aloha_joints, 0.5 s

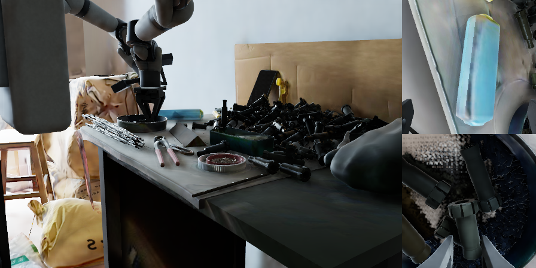R joints -43 -18 -85 -68 -33 39 -73, 342 225 28, 0 0 -100, 73 69 1, 22. L joints -37 58 -36 -60 53 37 -64, 471 383 88, 30 -68 -67, -34 -73 59, 89. Camera -178 -750 210, 57 80 -20, 82 -58 0
[-0.646, 1.015, -0.634, -1.046, 0.923, 0.653, -1.120, 0.99, -0.755, -0.319, -1.484, -1.184, -0.578, 0.683, -1.274, 0.24]

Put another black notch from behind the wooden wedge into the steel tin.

[-0.646, 1.015, -0.634, -1.046, 0.923, 0.653, -1.120, 0.99, -0.887, -0.166, -1.396, -1.297, -0.545, 0.532, -1.320, 0.35]
